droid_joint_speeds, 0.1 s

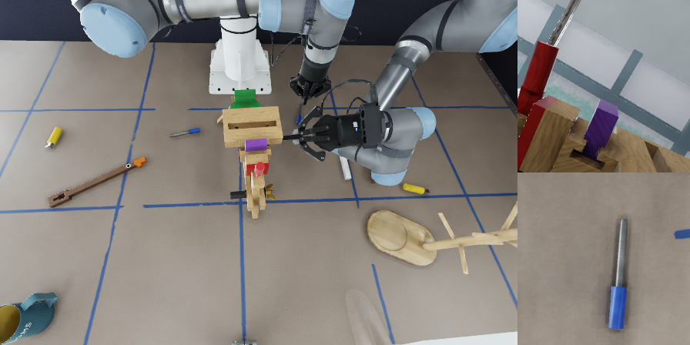R joints 16 -17 70 -98 104 268, 303 216 157, -4 4 -100, 16 99 3, 0. L joints -46 -132 -53 -225 -119 -62, 532 108 283, 5 -99 -9, -86 -9 50, 0. Camera 807 5 703, -41 7 -91, 6 100 5

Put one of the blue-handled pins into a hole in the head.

[0.00, 0.00, 0.02, -0.02, -0.02, -0.02, 1.00, 0.00, 0.00, 0.00, 0.00, 0.00, 0.00, 1.00]
